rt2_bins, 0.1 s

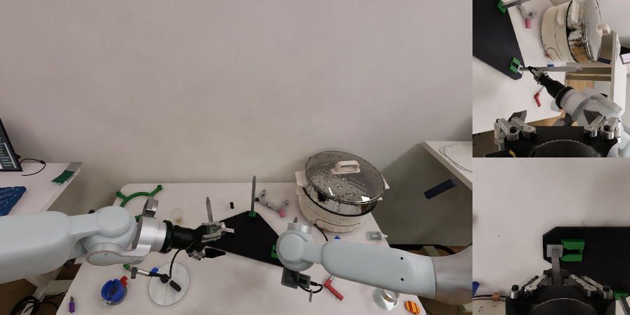R 507 -181 63, 49 -13 -86, 28 96 1, 12. L 397 11 283, 18 -83 -53, 11 -52 85, 90. Camera 100 -9 833, 76 2 -65, 2 -100 -1

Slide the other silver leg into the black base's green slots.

0 128 130 128 128 128 128 255 128 128 128 128 128 128 0
